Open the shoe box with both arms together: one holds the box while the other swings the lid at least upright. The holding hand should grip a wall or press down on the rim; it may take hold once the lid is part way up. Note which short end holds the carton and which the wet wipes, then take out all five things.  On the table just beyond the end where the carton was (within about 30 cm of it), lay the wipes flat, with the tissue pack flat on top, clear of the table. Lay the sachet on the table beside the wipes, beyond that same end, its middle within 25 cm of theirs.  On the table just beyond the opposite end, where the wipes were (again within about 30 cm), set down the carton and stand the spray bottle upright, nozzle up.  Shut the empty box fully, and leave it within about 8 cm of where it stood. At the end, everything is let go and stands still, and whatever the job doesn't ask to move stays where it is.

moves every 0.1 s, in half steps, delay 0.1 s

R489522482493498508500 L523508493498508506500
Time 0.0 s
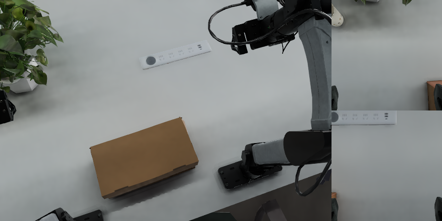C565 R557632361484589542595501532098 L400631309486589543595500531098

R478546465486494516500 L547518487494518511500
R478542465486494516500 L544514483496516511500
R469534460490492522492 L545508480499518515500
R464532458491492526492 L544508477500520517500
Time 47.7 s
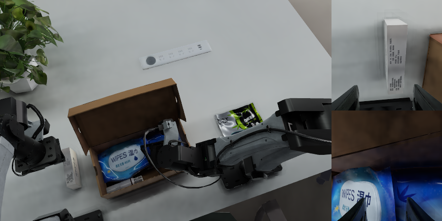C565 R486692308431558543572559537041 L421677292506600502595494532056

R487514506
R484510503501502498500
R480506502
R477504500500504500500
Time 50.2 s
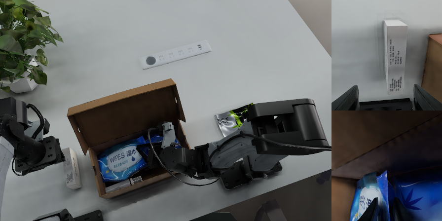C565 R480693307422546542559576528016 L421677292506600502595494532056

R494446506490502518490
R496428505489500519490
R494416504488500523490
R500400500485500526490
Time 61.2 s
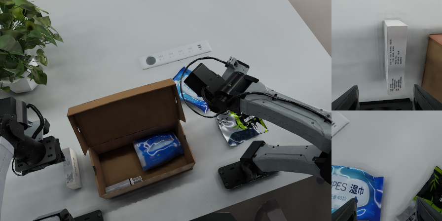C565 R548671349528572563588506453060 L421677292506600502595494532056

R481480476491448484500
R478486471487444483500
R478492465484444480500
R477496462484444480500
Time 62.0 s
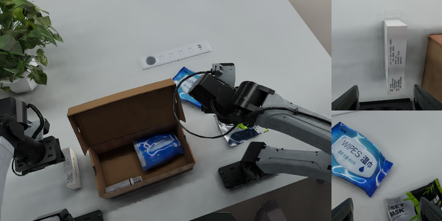C565 R542667340509575565599487501068 L421677292506600502595494532056

R470496453484444484505
R468494453484446486500
R466492452486446487505
R463488453485446488500
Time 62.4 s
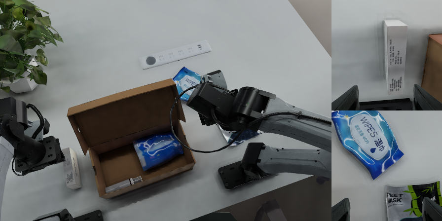C565 R538669334501579561593477528074 L421677292506600502595494532056

R463484455484446490506
R461484455484446490500
R461486455484446490506
R459488452485446488500
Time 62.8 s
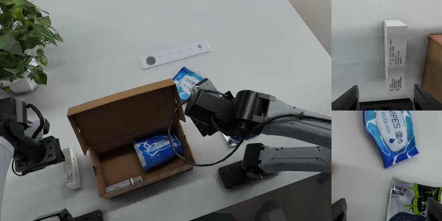C565 R534668327494583555581472552081 L421677292506600502595494532056

R459490454485446488506
R459490454486444487500
R459492454483444488506
R457492453483444488500
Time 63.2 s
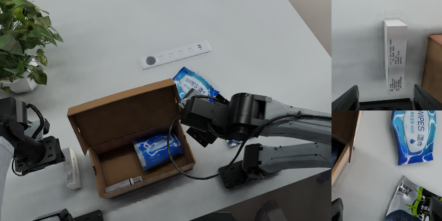C565 R530669321489587548562469572089 L421677292506600502595494532056

R455494453483444488505
R453496452485444488500
R451498453485444488506
R450498455485444488500
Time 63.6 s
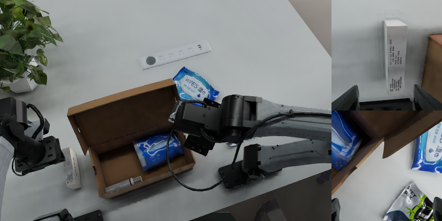C565 R525670316487591539538468587095 L421677292506600502595494532056

R447500458483444488500
R444502460483444488500
R439506462484444490500
R437510463484442492500
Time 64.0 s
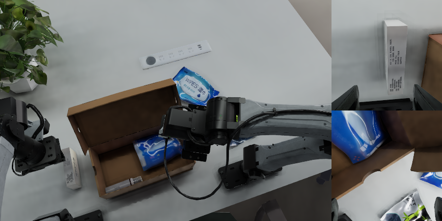C565 R520672311490594531512470595098 L421677292506600502595494532056

R436512470483446494500
R434508475484452499500
R435504480486458504500
R442498484487468508500
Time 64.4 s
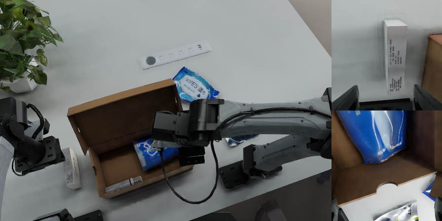C565 R516676308495597524487476596098 L421677292506600502595494532056

R448498486489474509500
R449496489488478511500
R451498489489478509500
R450498491489480509500
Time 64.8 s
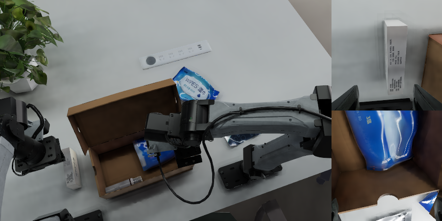C565 R513678308496598521475478594098 L421677292506600502595494532056

R451498494490482509500
R453496494490484511500
R460492494490490511500
R464490494491492514500
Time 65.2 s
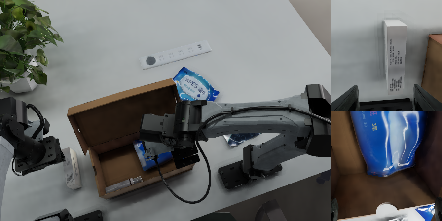C565 R511680307497598520467480592098 L421677292506600502595494532056

R466488495491496514500
R468488495491496514500
R468488493491498514500
R472490495492498512500
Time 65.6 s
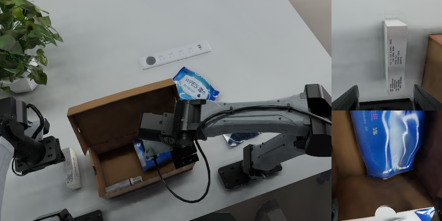C565 R509679307495598518466481592098 L421677292506600502595494532056

R480494495495498507500
R490498499
R496500499
hold
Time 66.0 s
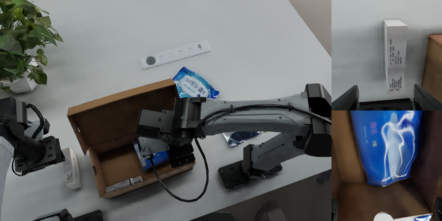C565 R506678307490598516466482592098 L421677292506600502595494532056

hold
hold
R496512505507498492500
R490524509516496484500
R482540515526494475500
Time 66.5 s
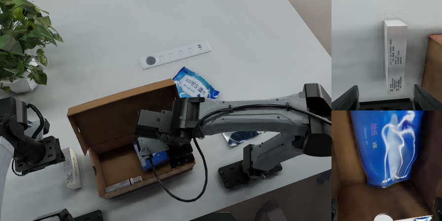C565 R505679307492598515466483592098 L421677292506600502595494532056

R480546521534492469500
R483546526535492472500
R488544530536494476500
R500542530528498486500
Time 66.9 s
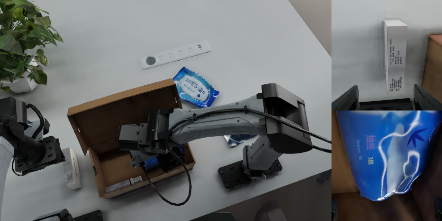C565 R501688308506597525458480588098 L421677292506600502595494532056

R507544528522500493500
R513544524516502497500
R525550519512502496500
R527544514511500493500
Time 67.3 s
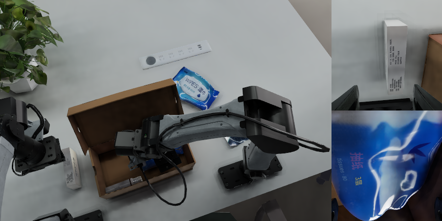C565 R500694310507595531456475586098 L421677292506600502595494532056

R525538513511500493500
R525534513509500493500
R528540512509500493500
R530540512510500491500
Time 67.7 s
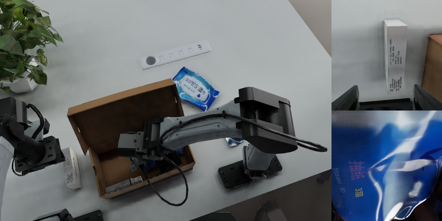C565 R500697310506595532457474586097 L421677292506600502595494532056

R533538507500500487500
R534534501491498482500
R540536495484498480496
R539534490478498478500
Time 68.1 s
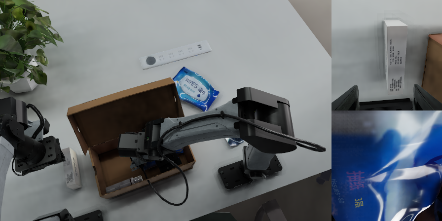C565 R500699311506595531457474587096 L421677292506600502595494532056

R536526489483498481500
R532518488489498483500
R530516491493498485500
R530512491494498485500
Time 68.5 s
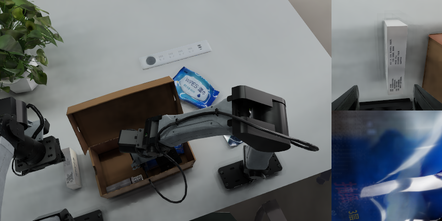C565 R501701311509596526456481588093 L421677292506600502595494532056

R528510493494498487500
R528510493496500488500
R527508495498500489500
R527508495498500489500
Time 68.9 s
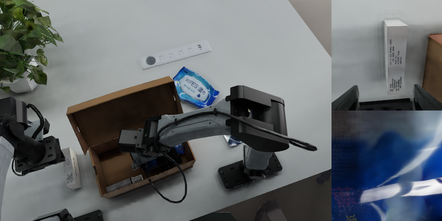C565 R501702310510597524456482588093 L421677292506600502595494532056

R525506496498500489500
R525506496499500489500
R522504497499500491500
R518504498500500494500
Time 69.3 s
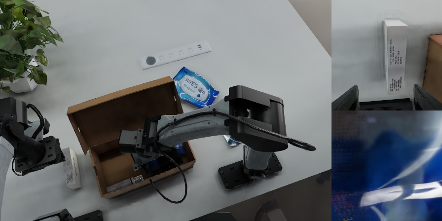C565 R502702310511596524455484588093 L421677292506600502595494532056

R515502499
R511502499
R509500499
R504498499
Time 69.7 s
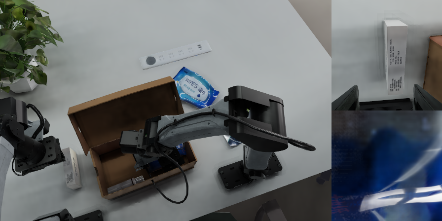C565 R504703310513596523455485588093 L421677292506600502595494532056

hold
hold
hold
R495498502
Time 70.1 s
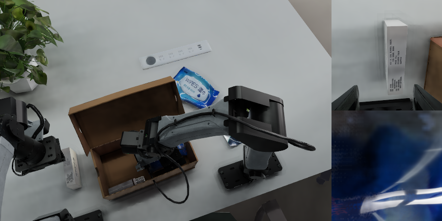C565 R505703310515596523455486588093 L421677292506600502595494532056

R495498502
R495498502
R495498502
R495498502
R494498500499500502495
R494500500499500502495
R494500500499500502490
R491500501501500503490
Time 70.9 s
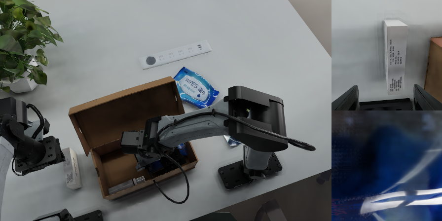C565 R505703310515596523455486588088 L421677292506600502595494532056

R491498501501500503490
R489498501501500503490
R487496500499500502495
R487494500499500502495
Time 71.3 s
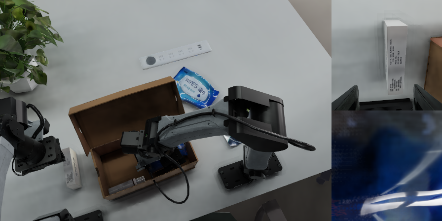C565 R505703310515596523455486588084 L421677292506600502595494532056

R482478496499500502495
R477464494501500503505
R471446492
R469438491
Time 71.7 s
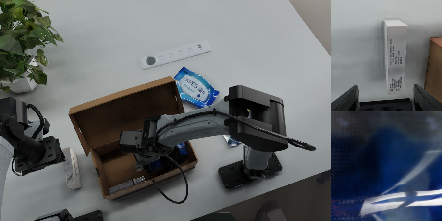C565 R505701309516596523454487588085 L421677292506600502595494532056

R472426488
R479418486
R496402480
R511388474
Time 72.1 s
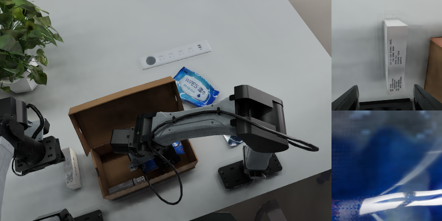C565 R501692308516596523454487588085 L421677292506600502595494532056

R522376472500504506500
R527368471500504506500
R522404480500504506500
R515442488
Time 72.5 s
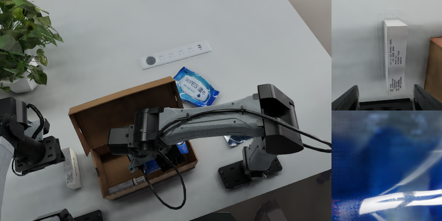C565 R503676304515596524453486587085 L421677292506600502595494532056

R510472495
R499480497501504504500
R492480497499504508500
R491482497499504508500
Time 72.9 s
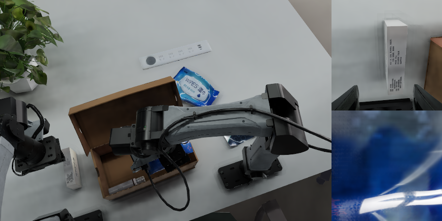C565 R506673303518595524453487588085 L421677292506600502595494532056

R488482498501502511500
R491486497499502508500
R494490498500500506500
R496494499
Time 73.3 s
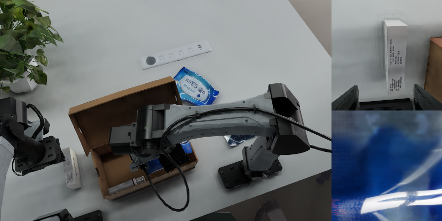C565 R505671303515596523455486588085 L421677292506600502595494532056

hold
hold
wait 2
R523492512501498503500 L513474498502510501500
R549484523502496505500 L527448495503520503500
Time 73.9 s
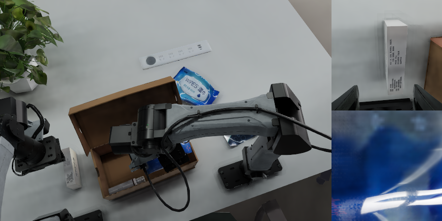C565 R505671303514596523455485588085 L421677292506600502595494532056

R553488525502494505500 L527444495505520504500
R562488534503494503500 L530442491507524505500
R565492544504492499500 L531448483507524505500
R575490551507490498500 L536446483509530505500
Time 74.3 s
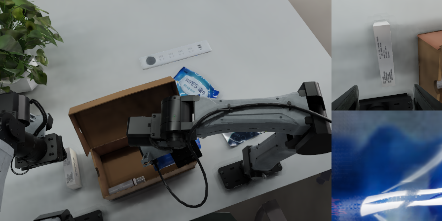C565 R512665305506597523455482588085 L426669293505600507597494522056

R576484560509490499500 L534446486513532505500
R573480565510490495500 L534450488513532505500
R571482571511490491500 L533456490513532506500
R567488574513488486500 L532462492511532506500
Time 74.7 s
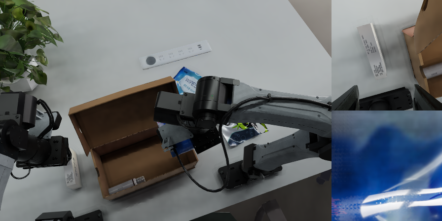C565 R523660313500597524457478587085 L432661292505599514600495505056

R567492576515488482500 L532466492511532506500
R566494578515486480500 L532468494513534506500
R565498582515486480500 L533472497510534508500
R564500584516486478500 L532474498510534508500
